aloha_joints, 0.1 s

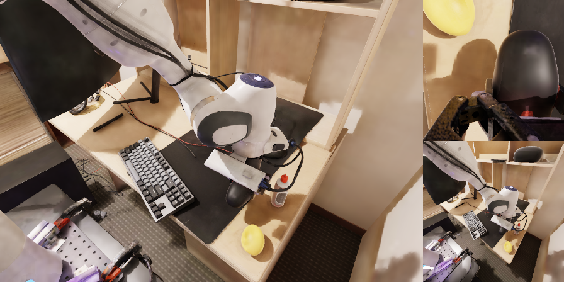R joints -24 22 -7 -125 6 147 -36, 479 -291 76, 0 0 -100, 3 100 0, 69. Camera 89 -464 619, 61 45 -65, 58 -81 -1
[-0.427, 0.379, -0.118, -2.183, 0.099, 2.573, -0.622, 0.78]

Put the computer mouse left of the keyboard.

[-0.418, 0.373, -0.123, -2.189, 0.087, 2.573, -0.614, 0.33]
